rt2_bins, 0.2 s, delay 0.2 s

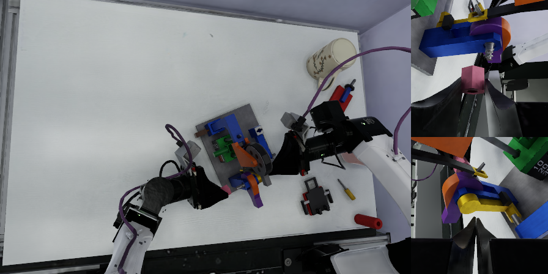R 279 -113 122, -24 91 -35, 62 -14 -77, 0. L 231 16 100, 20 -97 -13, -24 -18 95, 26. Camera 297 199 700, 12 -23 -97, -2 -97 23

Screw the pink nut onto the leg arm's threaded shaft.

0 128 128 128 128 128 128 255 128 128 128 128 128 128 255
